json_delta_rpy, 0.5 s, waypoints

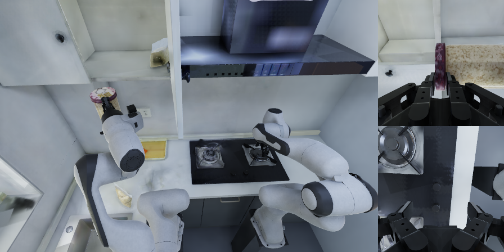R 321 -303 294, -2 -1 -100, -100 -4 2, 85. L 196 497 796, 88 48 0, -1 1 -100, 17. Camera -384 201 1193, 73 -4 -68, -5 -100 0

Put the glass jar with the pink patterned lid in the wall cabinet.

{"left": {"position": {"x": -8.6, "y": -3.8, "z": 130.0}, "rotation": {"roll": -0.7, "pitch": -0.8, "yaw": -15.3}, "grip": 0.00}}
